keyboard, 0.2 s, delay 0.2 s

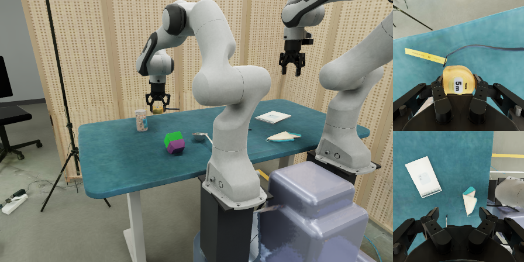R 450 215 1270, 4 100 -5, 40 -6 -91, 85. L -214 434 1401, -5 100 -1, 98 5 20, 56. Camera 500, 0 37 93, 100 0 0

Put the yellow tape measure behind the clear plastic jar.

L> a26 f1 s11 x40
